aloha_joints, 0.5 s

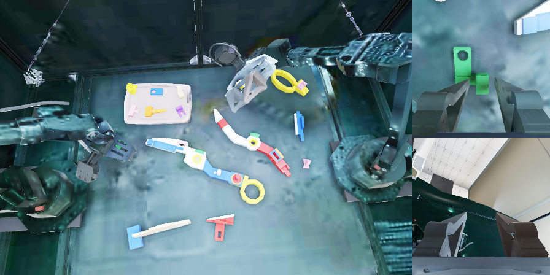R joints -46 29 11 94 114 -64, 130 -75 247, -83 46 32, 2 -54 84, 45. L joints 29 -10 55 1 44 147, 110 270 37, 1 -2 -100, -50 -87 1, 37. Camera -168 27 795, 37 -3 -93, -9 -100 -1
[0.504, -0.183, 0.956, 0.009, 0.776, 2.571, 0.67, -0.809, 0.512, 0.193, 1.645, 1.997, -1.122, 0.81]

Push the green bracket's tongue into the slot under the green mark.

[0.503, -0.168, 0.958, 0.008, 0.777, 2.571, 0.69, -0.809, 0.512, 0.193, 1.645, 1.997, -1.122, 0.81]
